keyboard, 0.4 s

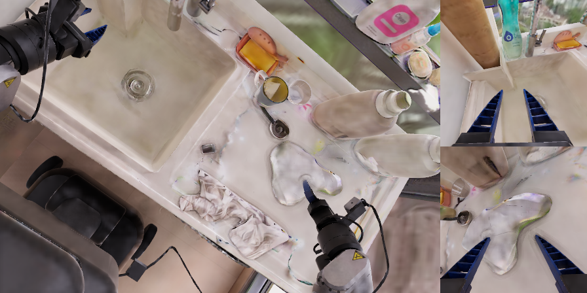R 488 824 -96, 15 81 56, 66 34 -67, 99. L -128 738 336, 56 56 61, 71 4 -70, 45. Camera 848, 23 97 6, 97 -24 0

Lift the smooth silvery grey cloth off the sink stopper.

R> a2 r12 s2
